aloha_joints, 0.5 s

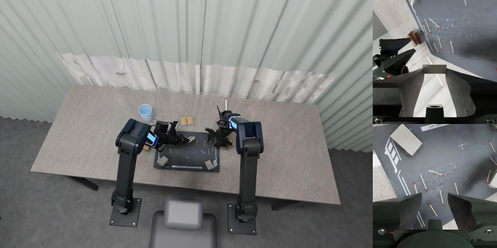R joints 7 134 85 -45 -25 25, 374 -131 76, -14 42 -89, 35 87 36, 42. L joints -17 127 53 27 43 -21, 372 13 100, 24 -80 -55, 34 60 -72, 32. Camera -100 -21 1161, 48 3 -88, 6 -100 0
[-0.292, 2.222, 0.925, 0.478, 0.755, -0.359, 0.38, 0.129, 2.339, 1.483, -0.785, -0.440, 0.433, 0.50]

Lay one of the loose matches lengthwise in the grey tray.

[-0.351, 2.289, 0.789, 0.777, 0.557, -0.072, 0.26, 0.243, 2.447, 1.559, -0.820, -0.104, 0.406, 0.51]
